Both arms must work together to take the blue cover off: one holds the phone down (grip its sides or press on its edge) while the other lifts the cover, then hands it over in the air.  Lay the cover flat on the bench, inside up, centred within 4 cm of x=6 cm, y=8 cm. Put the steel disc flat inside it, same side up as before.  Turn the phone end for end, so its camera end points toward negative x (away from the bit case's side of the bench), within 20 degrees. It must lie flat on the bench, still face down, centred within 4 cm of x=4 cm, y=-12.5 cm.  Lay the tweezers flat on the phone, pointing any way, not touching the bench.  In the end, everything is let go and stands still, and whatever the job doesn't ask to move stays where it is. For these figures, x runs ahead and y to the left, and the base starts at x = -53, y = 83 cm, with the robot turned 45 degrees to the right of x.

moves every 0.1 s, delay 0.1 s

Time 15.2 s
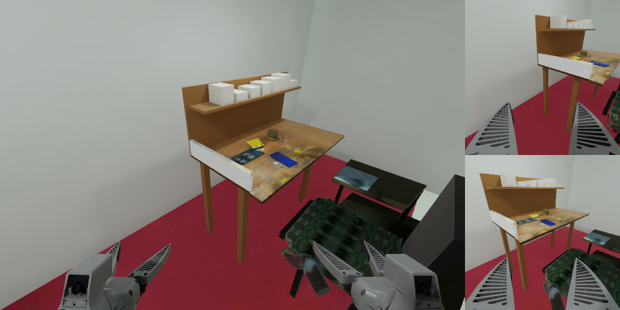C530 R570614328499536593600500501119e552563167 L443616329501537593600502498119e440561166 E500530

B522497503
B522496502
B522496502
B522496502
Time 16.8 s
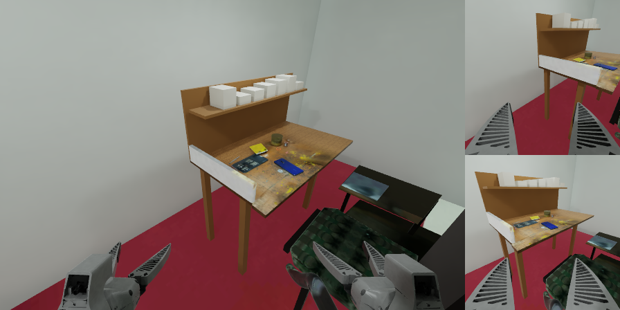C531 R566617326499536593600500501119e548565164 L438618325501537593600502498119e436563163 E500530

B522496503
B522496503
B522496502
B522497502
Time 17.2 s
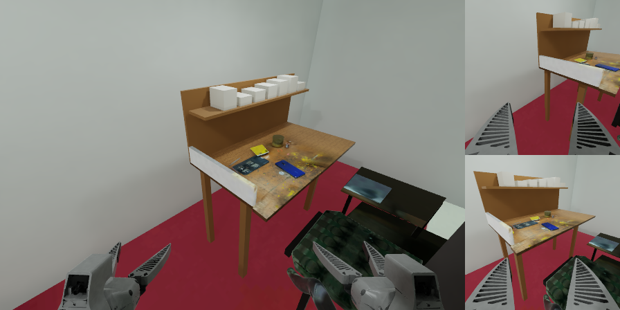C530 R570611325499536593600500501119e552560164 L442613326501537593600502498119e439558163 E500530

B522497502
B523497503
B523496503
B523496502
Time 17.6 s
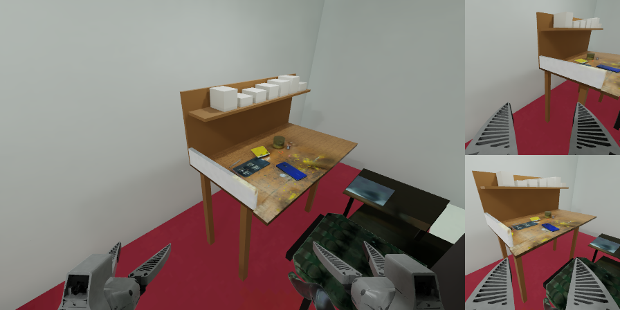C530 R571612328498536593600500502119e555561166 L443614326500537593600502499119e442559164 E500530

B522496502
B522496502
B522496503
B522496503
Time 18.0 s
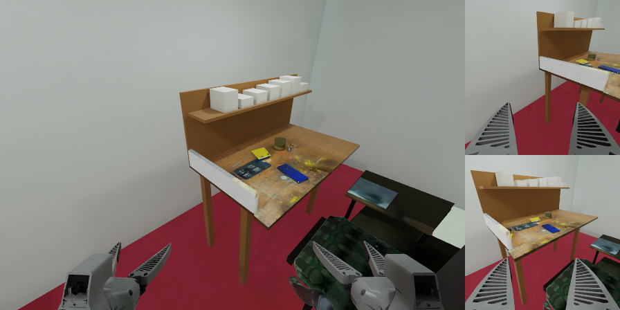C530 R570612329499536593600500501119e552561168 L442614329501537593600502498119e439559167 E500530

B522496502
B522496502
B522497503
B522497503
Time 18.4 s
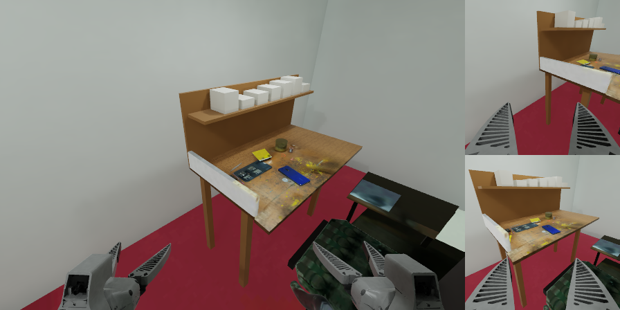C530 R569610322499536593600500501119e551559161 L442611323501537593600502497119e439556160 E500530

B522497503
B522496502
B522496502
B522496502
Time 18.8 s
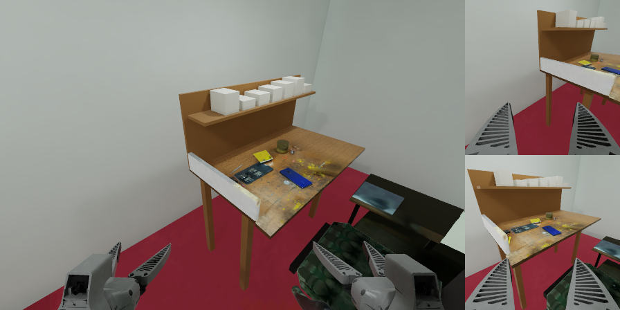C529 R570609329500536593600500500119e551558168 L443611330502537593600502497119e439556167 E500530

B522496502
B522496502
B522496503
B522496503
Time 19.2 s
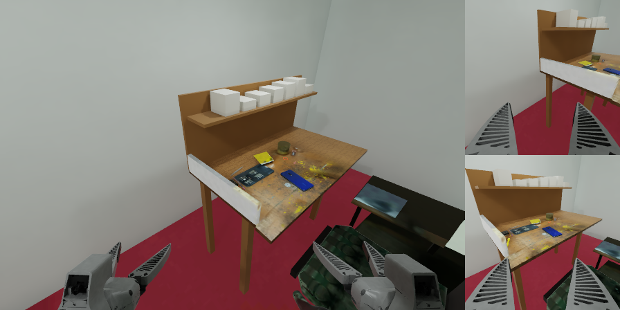C529 R571612328500536593600500500119e553560167 L444613329502537593600502497119e440558167 E500530

B522496503
B522496502
B522496502
B522497502
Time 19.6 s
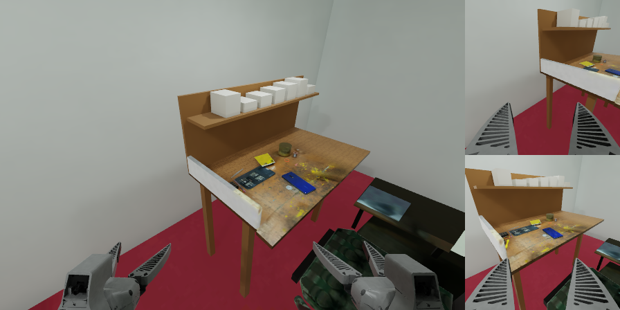C530 R568612327498536593600500502119e551561166 L440613326500537593600502499119e439558164 E500530

B522497503
B522497502
B522496502
B522496502
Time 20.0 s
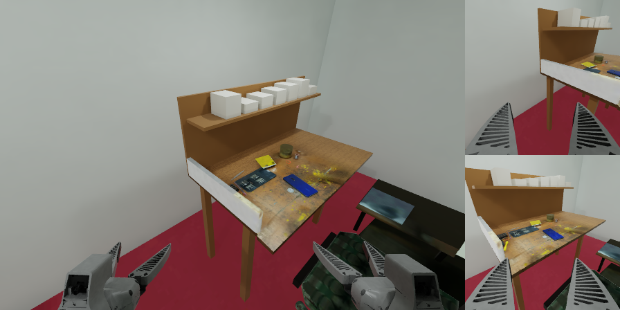C531 R570612325499536593600500502119e554561164 L443614324501537593600502498119e441559162 E500530

B522496503
B523496503
B523496503
B523496502
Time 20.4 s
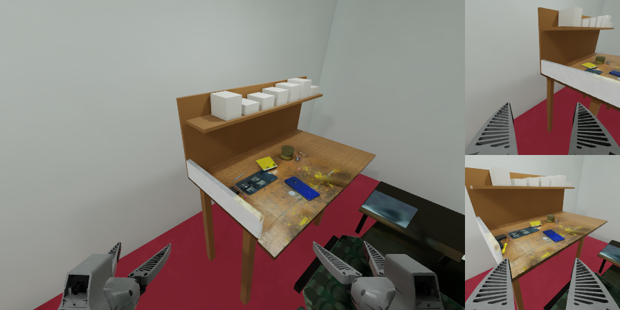C530 R567612329500536593600500500119e548561168 L440613330502537593600502497119e435558168 E500530

B522496502
B522496502
B522496503
B522497502
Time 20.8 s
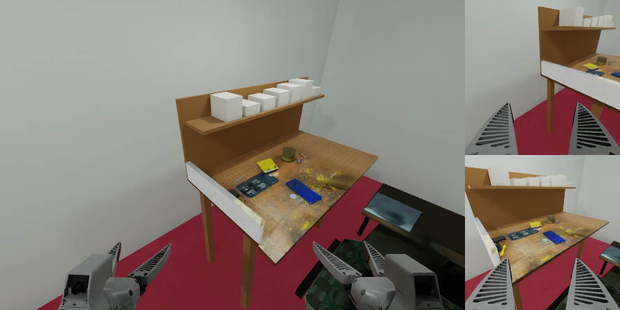C530 R570614328499536593600500501119e552563167 L442616328501537593600502498119e439561166 E500530

B522497502
B522497502
B522496503
B522496503
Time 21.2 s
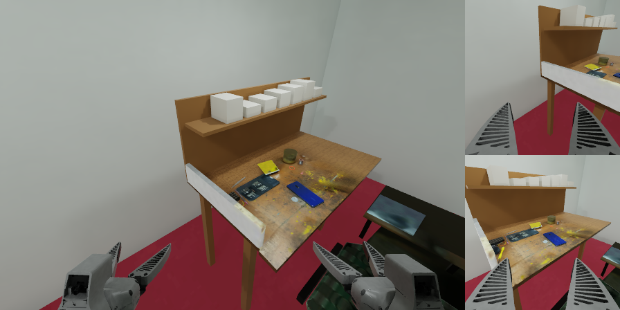C530 R573613332499536593600500501119e555562171 L446615332501537593600502498119e443560170 E500530

B522496503
B522496502
B522496502
B522496502
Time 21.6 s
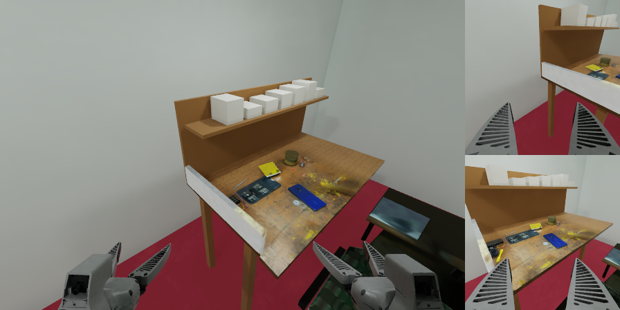C530 R567612325499536593600500501119e548561164 L439614325502537593600502497119e436559163 E500530

B522496503
B522496503
B522497502
B522497502
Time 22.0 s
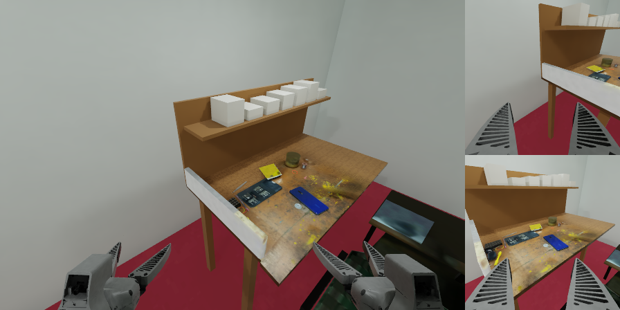C531 R568618329499536593600500501119e551567168 L441620329501537593600502498119e439565167 E500530

B522497502
B522496503
B522496503
B522496503
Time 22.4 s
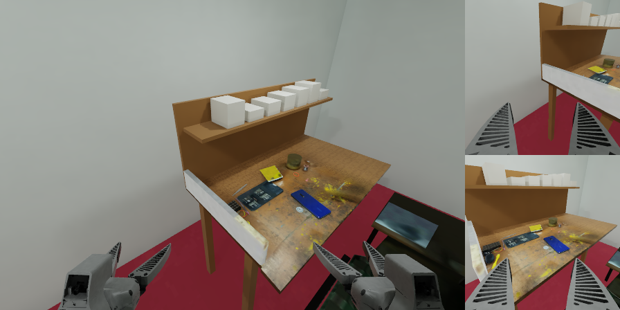C530 R570612326499536593600500501119e553561165 L443613326501537593600502498119e441558164 E500530

B522496502
B522496502
B522497502
B522497502
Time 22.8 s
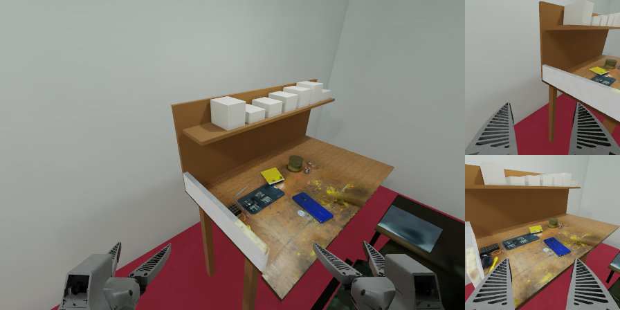C531 R569615328499536593600500501119e552564167 L442616328501537593600502498119e439561165 E500530

B522497503
B522497503
B522496503
B522496502
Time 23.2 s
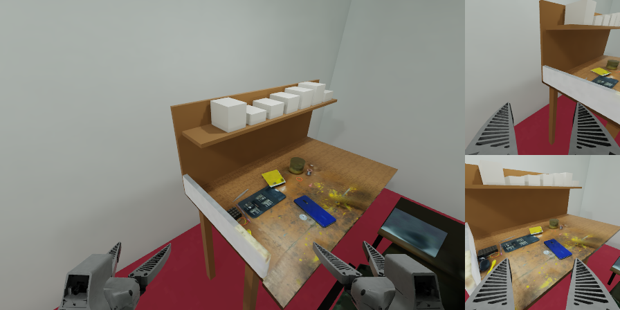C530 R570613329499536593600500501119e551561168 L442614330502537593600502497119e439559167 E500530

B522496502
B522496502
B522497503
B522497503
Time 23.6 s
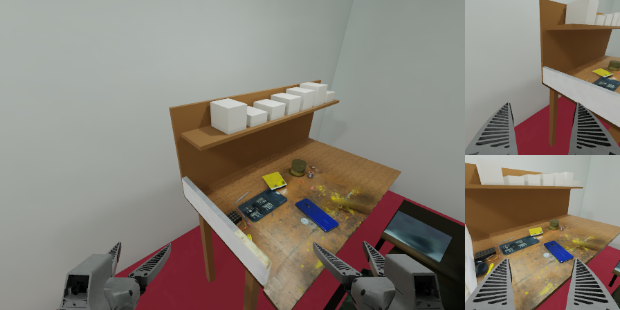C530 R569610327498536593600500502119e553559165 L442612326500537593600502499119e440557163 E500530

B522497503
B522497502
B522497502
B522497502
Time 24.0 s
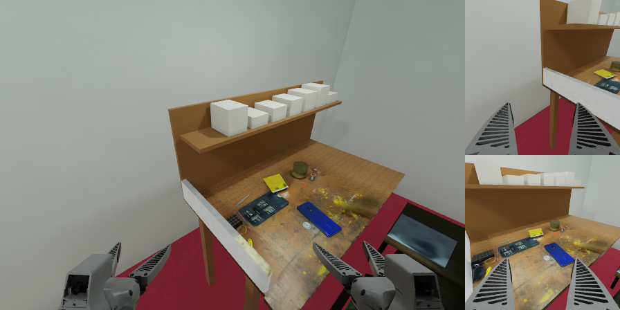C530 R571613329499536593600500502119e554562167 L443615328501537593600502498119e441560166 E500530

B522497503
B522497502
B522497502
B517497502
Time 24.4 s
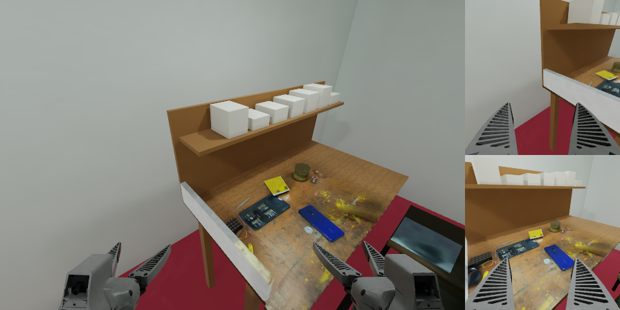C530 R569614327500536593600500500119e549563166 L441616329503537593600502496119e436561166 E500530

B512498501
B508498501
hold
hold
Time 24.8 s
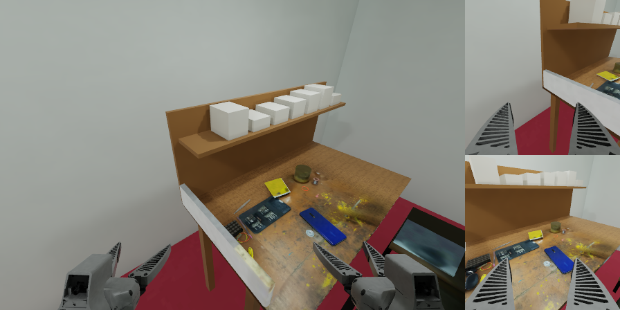C530 R568610330499536593600500501119e550559169 L440612330501537593600502498119e438557167 E500530

hold
hold
hold
R506504512493498498475 L512499504501506503460
R513508525486495497475 L525499509502513506460
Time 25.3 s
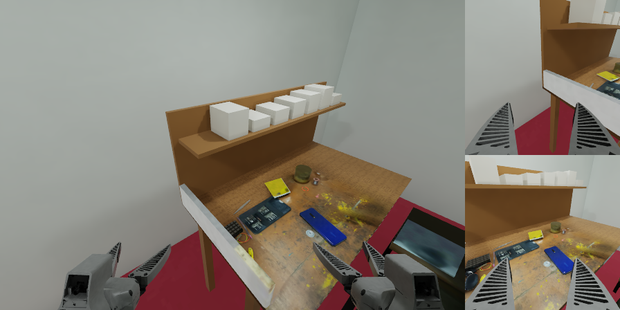C531 R569617327499538592600499502112e552568167 L442617326502537593600503497110e438563164 E500530

R509500525490496498489e524575547 L521498508501511505461
R510498530489495497500e536592584 L522497510502511505486
R512500534486493496500 L528497512502515506495
R509497528490495497500e557562594 L520498509502511505500
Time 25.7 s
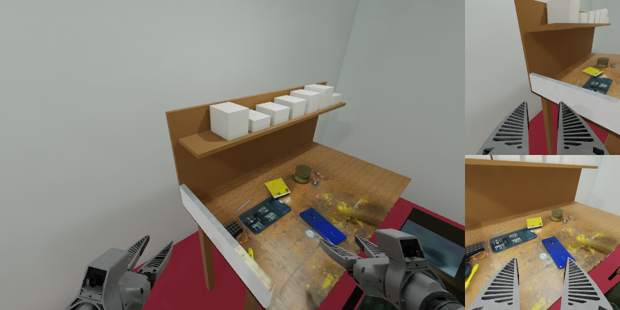C530 R573616337495554584600497507091e562587188 L450612333515536592597510480060e430561171 E500530

R513496529492494496500e599524584 L521499509502511505500
R510497520490496495500e606499575 L515500506501508503500
R515501524484495493500e628473590 L519499508501510505500
R521501527479493492500e641444604 L527499511502514507500
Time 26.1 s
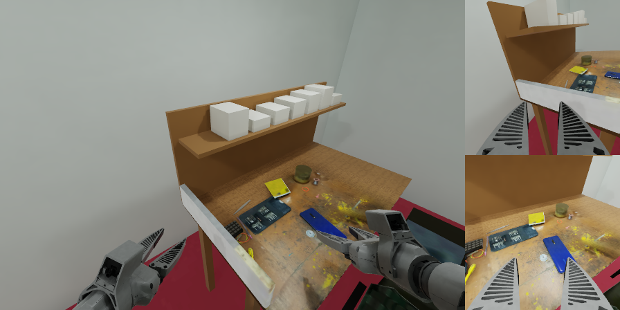C530 R573617345492561579599497513091e583599212 L458611337526535590593517467061e422566177 E500530

R530501531474492490500e647413614 L533498514503517508500
R539498535470492488500e641382621 L533498514502518508500
R546497536467493486500e623354624 L533498514502518508500
R554494538466495484500e596332622 L532497515503518508500
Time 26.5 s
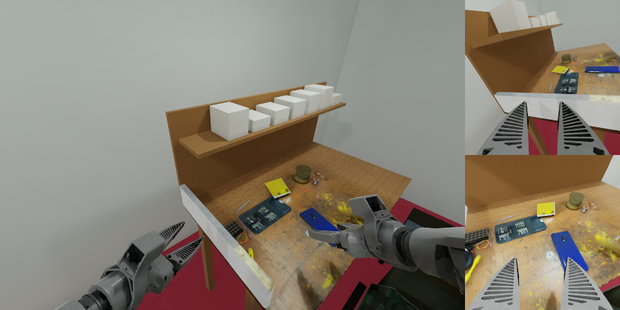C530 R569622350483573566597498526091e610588232 L471611341542537583581526447061e411573188 E500530

R561490540467497483500e555373627 L533497515503517508500
R572481538477504484500e531401594 L520497510502510505500
R576472535485508486500e519422563 L506497505502504502500
R570468530492510489500e515437537
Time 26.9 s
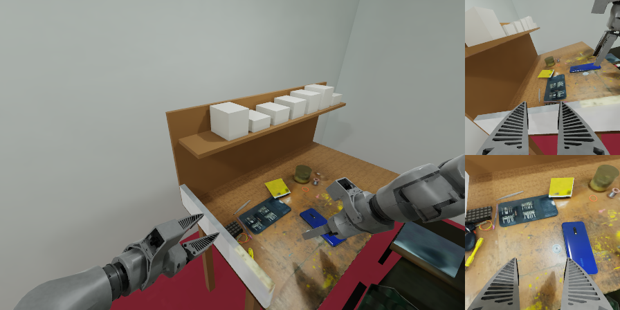C530 R569628354483589542592499539091e626566260 L481610345554538575568534435061e402578203 E500530

R558471532490506491500e497466551 L513500505501507503500
R537478535488500493500 L527499510502514506500
R513484537485493495500e484434572 L532498514503517508500
R514483541483492494500e475408579 L532496516503517508500
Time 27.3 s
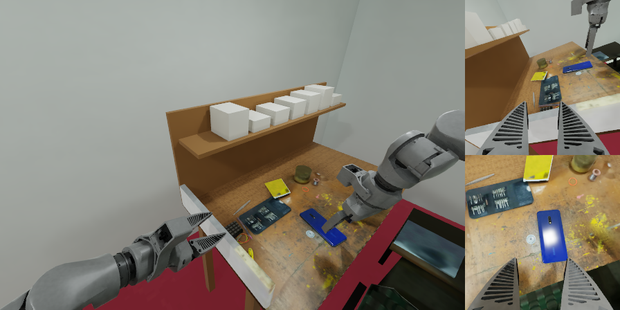C530 R584627359493596527594497535091e627553276 L488611347561540569557538427061e398580212 E500530

R522483542482492492500e466397580 L531496516503517508500
R534481542481492489500e456396582 L530495517503517509500
R546479540484493487500e454406572 L530495518504517509500e487491569
R555471538490496485500e463415553 L515493515504510505500
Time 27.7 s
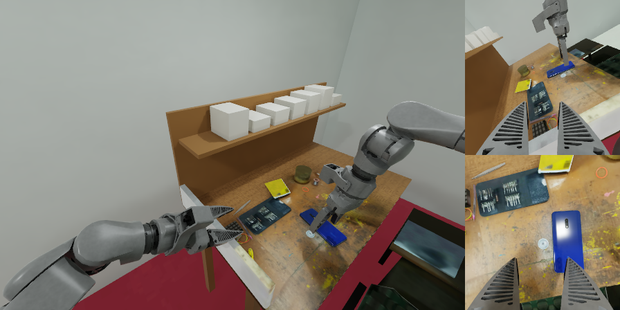C530 R576634363488599509590507543091e621541292 L502612351571546553533544417061e392581236 E500530

R554465534496499486500e473429534 L502493510503503502500
R540469534499499490500e475450525 L514498507501508503500
R512483529502499496500 L528502510503513507500
R498505511 L530497521507514508500
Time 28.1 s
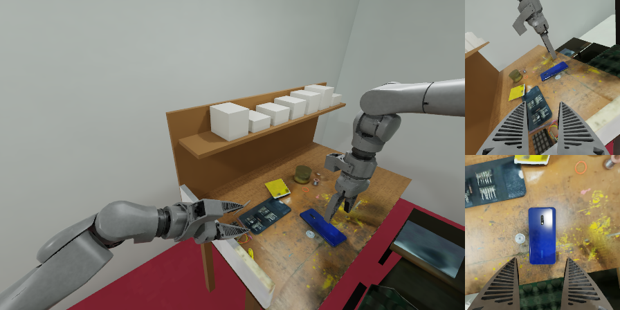C530 R591628371500600500589500545091e612522304 L509612354574550545520547414061e390579250 E500530

R499509501 L519494518506509505500
R499512498e497493502 L518496519506508505500
R498513499e496491502 L527504516507510507500
R495505506 L523500517507508506500
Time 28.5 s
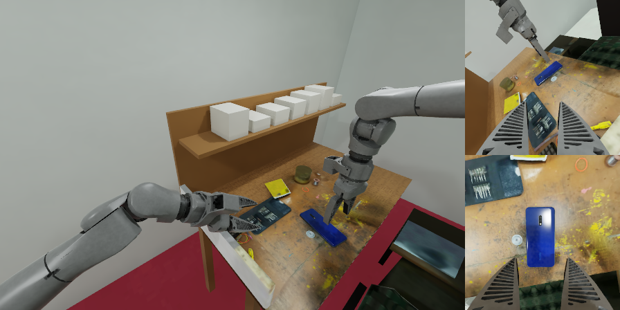C530 R592632371501600499589499545091e610522305 L519615359576554537502554416061e393577267 E500530

R496506504 L523499519508507505500
R499510500 L528507518508508506500
R499512498e496496503 L528506517508508506500
R499513498e496494503 L528504519508508506500
